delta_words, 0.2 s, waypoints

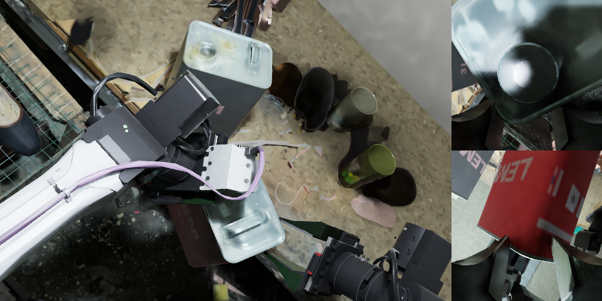R 356 624 180, -39 73 56, -25 50 -83, 50. L 218 657 267, 75 66 7, -7 19 -98, 48. Camera 870, 36 84 42, 92 -39 0

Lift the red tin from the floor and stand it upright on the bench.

R left 12 up 38 away 2 tipaway 3 ccw 2 tipleft 2 close 6 L right 18 up 38 near 8 tipaway 1 cw 2 tipright 2 close 6
